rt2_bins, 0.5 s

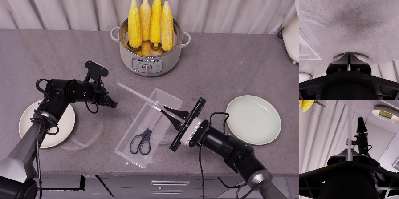R 333 -60 222, 58 81 -4, -76 52 -39, 5. L 444 139 128, 45 -30 -84, 53 85 -1, 0. Camera 16 -8 856, 49 -1 -87, 0 -100 1

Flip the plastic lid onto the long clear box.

0 130 130 112 32 29 167 255 132 132 117 138 138 134 255
